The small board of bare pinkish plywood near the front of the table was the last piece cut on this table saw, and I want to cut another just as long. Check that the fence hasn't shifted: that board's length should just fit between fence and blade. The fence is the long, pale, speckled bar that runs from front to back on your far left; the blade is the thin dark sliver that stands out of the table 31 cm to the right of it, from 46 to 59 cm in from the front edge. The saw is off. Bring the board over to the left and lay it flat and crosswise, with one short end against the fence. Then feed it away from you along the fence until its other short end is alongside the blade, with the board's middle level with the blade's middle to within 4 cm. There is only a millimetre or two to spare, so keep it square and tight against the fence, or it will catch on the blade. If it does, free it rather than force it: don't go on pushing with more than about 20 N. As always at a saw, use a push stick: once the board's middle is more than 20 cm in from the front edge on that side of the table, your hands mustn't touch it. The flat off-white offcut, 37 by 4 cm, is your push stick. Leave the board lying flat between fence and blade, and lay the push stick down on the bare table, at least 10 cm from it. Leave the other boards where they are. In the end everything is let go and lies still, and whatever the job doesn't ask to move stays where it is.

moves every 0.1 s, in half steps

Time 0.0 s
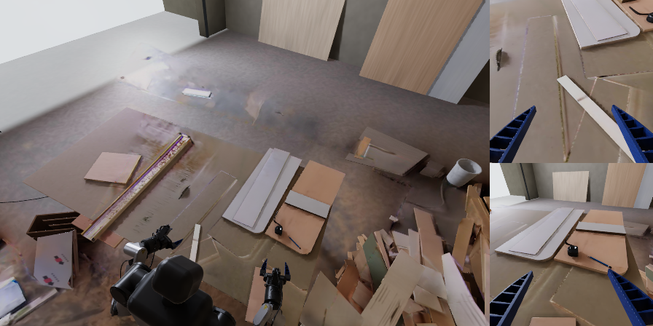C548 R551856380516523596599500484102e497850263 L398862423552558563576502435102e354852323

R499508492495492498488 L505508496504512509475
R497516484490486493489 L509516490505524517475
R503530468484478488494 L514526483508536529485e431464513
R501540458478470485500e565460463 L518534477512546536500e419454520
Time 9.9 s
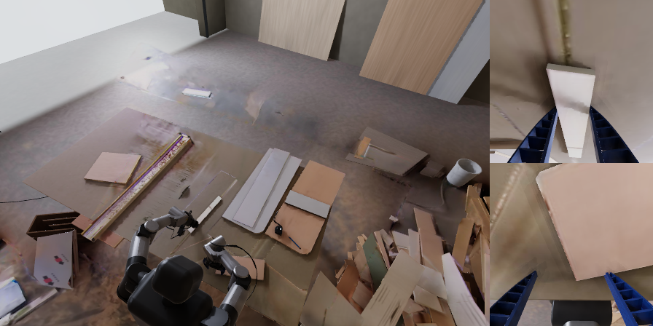C548 R457912383495599487593500462091e499823344 L414912468519594529416500554040e374811399

hold
hold
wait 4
R517480488500486500480 L500500500500500500533
R532460479500472500480 L500500500500500500533
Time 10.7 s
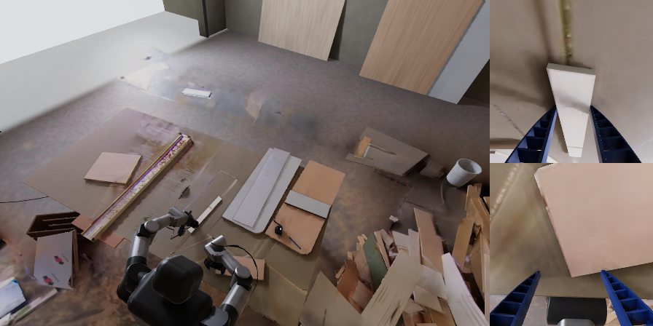C548 R460909381495599487595500469078e502821343 L414912468519594529416500554053e373810399

R564456483502454499489 L494472492500500500528
R584458487502442499500e567446499 L488446483500500500509
R609476500499436498500e561440500 L480438469493478499500
R627492516503432497500 L479450452483456496500
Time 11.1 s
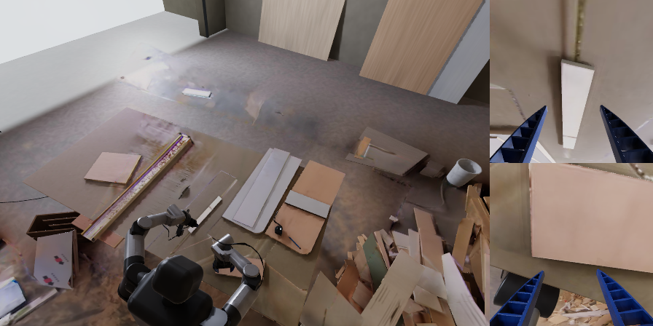C548 R478903379501599486599501513072e514813342 L411903463517595527410504543071e367801400

R631500519501434497500 L482470444476446495500
R627498516499434498500 L480482445473438494500
R625498517501434497500e540460487 L482488444473436492500
R625500517501434497500e539460485 L480488445473436492500e473494492
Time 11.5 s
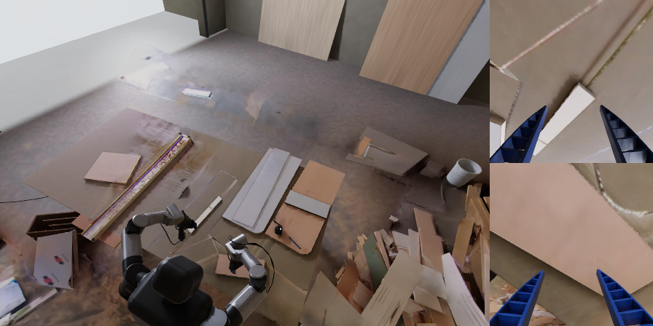C548 R503903383507599489579501561072e523807339 L408900451512598514401513496071e362795399

R632498517501434497500 L480490445473434492500e470498491
R629498516499436498500 L484490444473434492500
R622498514499438498500 L483490442473434492500
R617502512501440497500 L482490444473434492500
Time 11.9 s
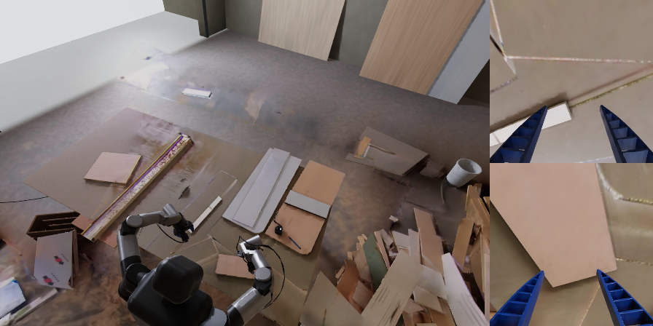C548 R528903387512599495539500592072e529803335 L404897440514599501416513447071e357794397

R598502510502452499500 L480490445473436494500
R580502504500462500500 L482490449475438493500
R556500504500472500500 L485492456478448494500e464498483
R541500504500482500500 L486494463482458495500e469502483
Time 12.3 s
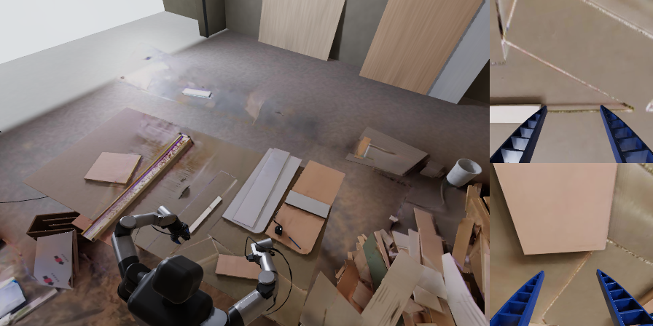C548 R543903388514599498513500599072e533802332 L401896430521597491446504416071e351792395

R519500503500492500500 L492496473488470497500
R506500499 L493498479490478498500
L498498490495490498500
L497498497
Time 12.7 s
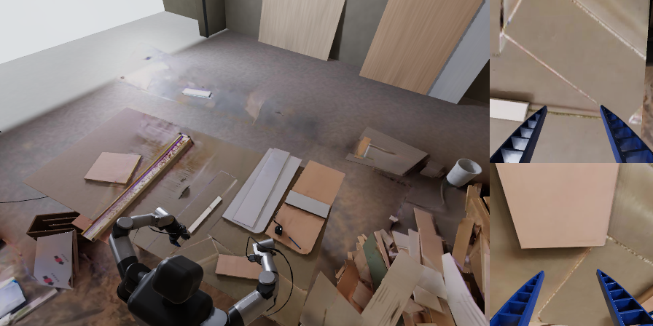C548 R544903388514599499511500599072e533803331 L400895427523597489457500410071e348792393

hold
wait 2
R495518498
R487534495
R479544492
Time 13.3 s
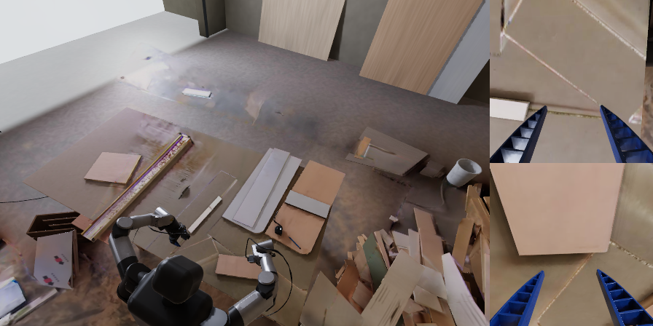C548 R543907388514599499511499599072e532805331 L400895427523597489457500410071e348792393

R478546490
R471530493
R463514496499500503500
R445504500500504509500
